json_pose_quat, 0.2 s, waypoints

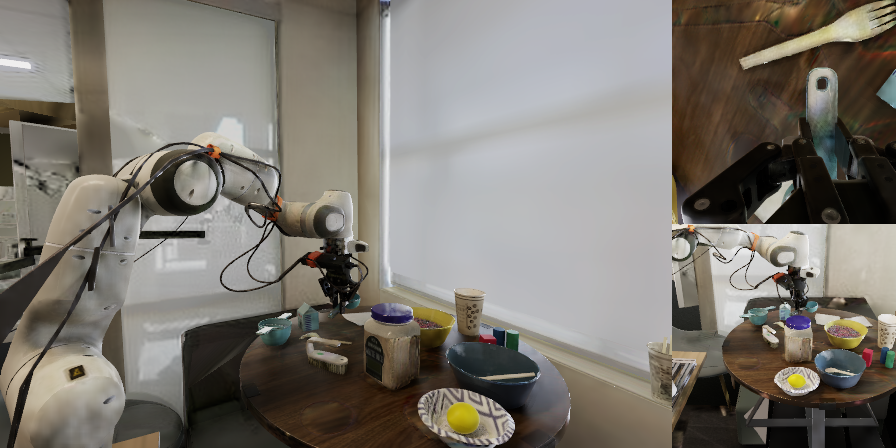R 580 271 80, 3 3 -100, -48 88 1, 22. Camera 154 -576 390, 44 90 -6, 90 -44 0
{"arm": {"position": [0.580, 0.271, 0.080], "rotation": [0.020, -0.249, 0.968, 0.012], "gripper": 0.022}}

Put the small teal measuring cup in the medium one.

{"arm": {"position": [0.579, 0.275, 0.082], "rotation": [0.009, -0.237, 0.971, 0.009], "gripper": 0.000}}
